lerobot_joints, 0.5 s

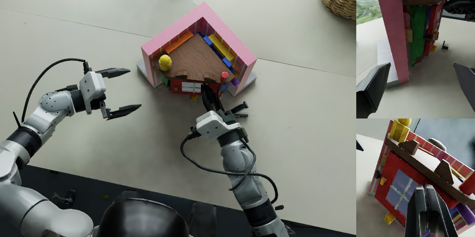R joints -19 -31 25 -19 5 12 5, 355 -33 158, 82 58 1, 50 -71 49, 0. L joints -45 73 -67 14 -76 -23 -44, 334 128 121, 49 -85 -19, -87 -50 0, 82. Camera 77 -32 936, 25 5 -97, 20 -98 0
{"right_j1.pos": -19.3, "right_j2.pos": -31.4, "right_j3.pos": 25.0, "right_j4.pos": -19.4, "right_j5.pos": 4.6, "right_j6.pos": 11.8, "right_j7.pos": 5.4, "right_grip.pos": 0, "left_j1.pos": -45.2, "left_j2.pos": 73.4, "left_j3.pos": -67.0, "left_j4.pos": 14.2, "left_j5.pos": -75.6, "left_j6.pos": -23.4, "left_j7.pos": -44.0, "left_grip.pos": 98}

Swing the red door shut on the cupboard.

{"right_j1.pos": -20.3, "right_j2.pos": -30.6, "right_j3.pos": 25.9, "right_j4.pos": -19.6, "right_j5.pos": 3.4, "right_j6.pos": 13.7, "right_j7.pos": 4.2, "right_grip.pos": 0, "left_j1.pos": -45.2, "left_j2.pos": 73.4, "left_j3.pos": -67.1, "left_j4.pos": 14.2, "left_j5.pos": -75.6, "left_j6.pos": -23.4, "left_j7.pos": -44.0, "left_grip.pos": 100}
